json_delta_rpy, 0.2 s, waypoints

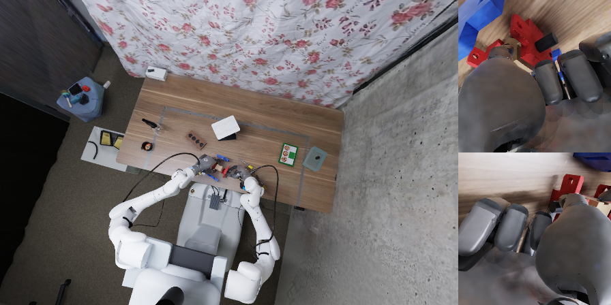R 425 -49 41, -35 69 -63, -70 26 67, 12, tips -24 -159 231, -22 -179 231, 0 -139 141, 17 -145 132, 34 -150 121. L 442 34 47, -7 -28 -96, 99 -11 -4, 32, tips -42 148 234, -42 191 234, -8 139 139, 10 147 132, 30 150 125. Camera 310 -83 1305, 19 5 -98, 25 -97 0

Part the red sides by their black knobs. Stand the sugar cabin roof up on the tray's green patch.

{"right": {"position": {"x": 0.7, "y": -2.3, "z": 0.0}, "rotation": {"roll": -0.1, "pitch": 0.0, "yaw": -0.1}, "grip": 0.00}, "left": {"position": {"x": -1.0, "y": -5.8, "z": 25.0}, "rotation": {"roll": -0.2, "pitch": -0.2, "yaw": -0.2}, "grip": 0.00, "thumb": {"thumb_x": 0.0, "thumb_y": -0.1, "thumb_z": 0.0}, "middle": {"middle_x": 0.0, "middle_y": 0.0, "middle_z": 0.1}}}
